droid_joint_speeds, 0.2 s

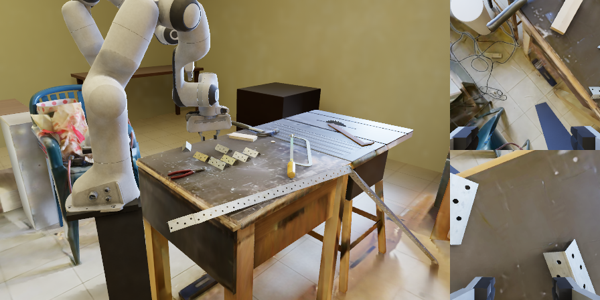R joints 7 30 29 -129 -33 151 16, 408 48 63, 0 -3 -100, 100 1 0, 46. L joints -2 -20 15 -147 7 128 68, 404 369 290, 0 0 -100, -28 -96 0, 77. Camera 42 -1251 521, 30 88 -36, 95 -32 0

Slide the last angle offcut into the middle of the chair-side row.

[0.46, -0.14, -0.03, -0.24, 0.05, 0.15, 1.01, 0.38, 0.00, 0.00, 0.00, 0.00, 0.00, 0.00, 0.00, 0.00]
